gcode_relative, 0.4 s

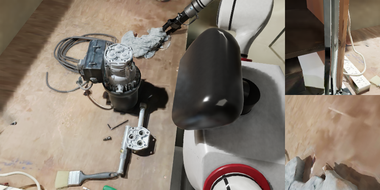R 187 -613 30, 65 11 -75, -62 -50 -61, 38. L 236 417 264, 75 -33 -57, -40 -92 0, 63. Camera 142 238 736, 10 -53 -84, -98 -19 0

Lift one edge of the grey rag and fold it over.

T1 G91 G1 X1.2 Y-1.0 Z-2.0 A0.0 B0.0 C0.0 S37.1
